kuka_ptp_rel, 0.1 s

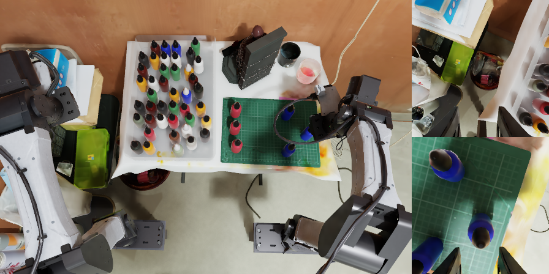R joints -17 84 61 -51 -10 -31, 299 -291 111, 31 9 -95, 27 -96 -1, 31. L joints 22 75 86 -73 -2 -1, 269 345 267, 42 21 -89, 41 -91 -2, 31. Camera 4 7 897, 31 1 -95, 3 -100 0

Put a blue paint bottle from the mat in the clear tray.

R: GRIP(29.6)
L: PTP_REL {A1 0.62, A2 0.01, A3 0.06, A4 0.21, A5 0.16, A6 0.31}
L: GRIP(30.1)
